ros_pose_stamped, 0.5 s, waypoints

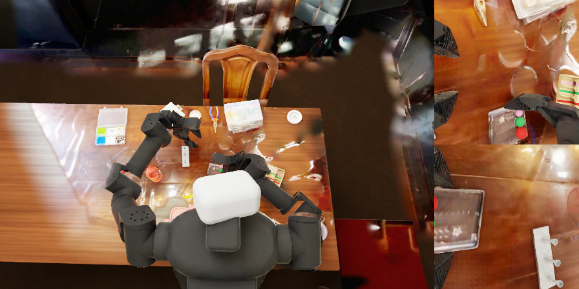R 344 33 9, 3 53 -85, 100 -6 0, 81. L 478 121 87, -12 -49 -87, -97 22 0, 44. Camera -5 8 1345, 35 1 -94, 2 -100 -1
right_pose: {position: {x: 0.3437, y: 0.0335, z: 0.0093}, orientation: {x: -0.699, y: -0.661, z: -0.200, w: 0.188}}
right_gripper: {position: 0.0813}
left_pose: {position: {x: 0.4777, y: 0.1210, z: 0.0868}, orientation: {x: 0.602, y: -0.756, z: 0.159, w: 0.203}}
left_gripper: {position: 0.0439}

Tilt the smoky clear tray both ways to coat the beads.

right_pose: {position: {x: 0.3429, y: 0.0336, z: 0.0085}, orientation: {x: -0.699, y: -0.661, z: -0.199, w: 0.188}}
right_gripper: {position: 0.0924}
left_pose: {position: {x: 0.4776, y: 0.1211, z: 0.0866}, orientation: {x: 0.603, y: -0.755, z: 0.159, w: 0.203}}
left_gripper: {position: 0.0446}
